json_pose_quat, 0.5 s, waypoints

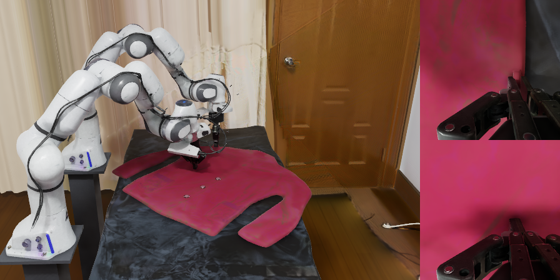R 484 200 23, 12 24 -96, -90 43 -1, 0. L 589 432 24, -1 -17 -99, 13 98 -17, 9. Camera 486 -1590 952, 3 91 -41, 100 -4 0
{"right": {"position": [0.484, 0.200, 0.023], "rotation": [0.117, -0.531, 0.836, 0.067], "gripper": 0.000}, "left": {"position": [0.589, 0.432, 0.024], "rotation": [0.001, 0.064, 0.994, -0.084], "gripper": 0.009}}

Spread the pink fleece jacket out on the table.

{"right": {"position": [0.481, 0.201, 0.021], "rotation": [0.114, -0.533, 0.836, 0.068]}, "left": {"position": [0.670, 0.375, 0.028], "rotation": [-0.009, 0.250, 0.964, -0.087], "gripper": 0.000}}
